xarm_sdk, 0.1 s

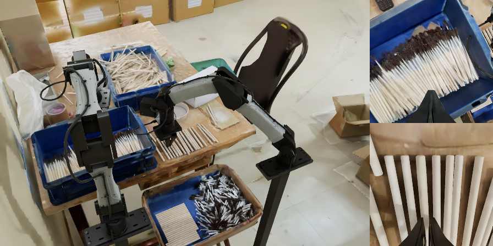R 299 29 20, 0 0 -100, 3 -100 0, 7. L 314 268 271, 36 -17 -91, -43 -90 0, 0. Camera -587 363 981, 68 -31 -67, -42 -91 0
right.set_servo_cartesian([299.1, 29.5, 20.1, 179.9, 0.2, 1.5])
right.set_gripper_position(63)
left.set_servo_cartesian([314.2, 268.1, 271.3, -180.0, -23.8, -25.3])
left.set_gripper_position(0)

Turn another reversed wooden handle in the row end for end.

right.set_servo_cartesian([297.2, 29.3, 11.1, 179.4, 0.9, 1.5])
right.set_gripper_position(58)
left.set_servo_cartesian([314.0, 267.8, 271.3, -180.0, -23.8, -25.3])
